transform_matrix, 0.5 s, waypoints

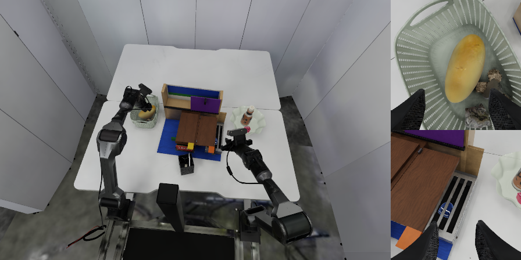R 318 -192 230, 72 25 -65, 33 -94 0, 32. L 537 302 148, 42 5 -91, -42 -88 -24, 60. Camera -158 -44 1065, 52 3 -85, 9 -100 3
right matrix: 0.614 0.331 0.717 0.318 0.213 -0.944 0.254 -0.192 0.760 -0.003 -0.650 0.230; gripper: 0.032
left matrix: 0.807 -0.416 0.418 0.537 -0.479 -0.876 0.054 0.302 0.344 -0.244 -0.907 0.148; gripper: 0.060

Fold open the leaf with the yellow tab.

right matrix: 0.613 0.331 0.717 0.318 0.213 -0.943 0.254 -0.192 0.761 -0.003 -0.649 0.230
left matrix: 0.416 -0.645 0.642 0.455 -0.865 -0.499 0.059 0.227 0.282 -0.580 -0.765 0.172; gripper: 0.051
